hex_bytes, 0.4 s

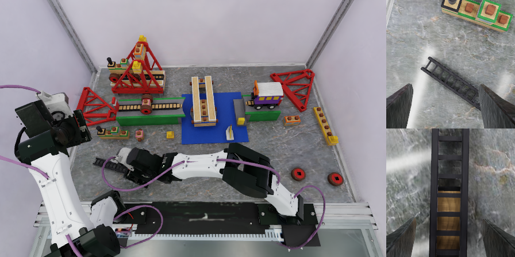R -232 813 257, -68 70 21, 29 0 96, 55. L -400 619 331, -21 71 68, 96 1 29, 54. Camera 850, -3 87 49, 100 3 0

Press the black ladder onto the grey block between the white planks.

8047FC7FD8008008005A48008008008008008005BE
